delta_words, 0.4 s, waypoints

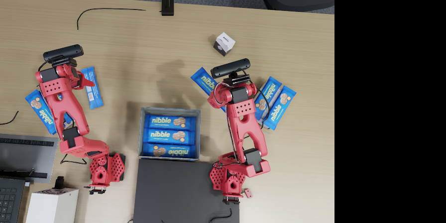R 133 542 192, -8 95 29, -73 14 -66, 35. L -259 554 230, -9 96 26, -99 -11 8, 48. Camera 700, 0 97 25, 100 0 0

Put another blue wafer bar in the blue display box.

R left 82 up 3 near 47 ccw 27 tipright 1 close 7 L left 99 down 19 near 30 tipnear 1 ccw 27 tipright 2 open 1
